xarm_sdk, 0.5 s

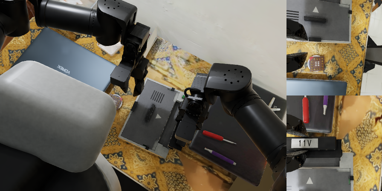R 358 -166 86, -12 -10 -99, -23 97 -7, 33. L 331 67 103, -33 -9 -94, -22 98 -2, 26. Camera 110 -155 977, 26 19 -95, 60 -80 0
right.set_servo_cartesian([358.3, -165.6, 86.4, -176.1, -8.1, -167.1])
right.set_gripper_position(301)
left.set_servo_cartesian([330.9, 66.6, 102.6, -179.1, -20.2, -167.5])
left.set_gripper_position(238)

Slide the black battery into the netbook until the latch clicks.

right.set_servo_cartesian([361.5, -165.9, 77.0, -175.8, -9.6, -167.6])
right.set_gripper_position(170)
left.set_servo_cartesian([330.8, 66.6, 102.3, -179.0, -20.2, -167.5])
left.set_gripper_position(242)
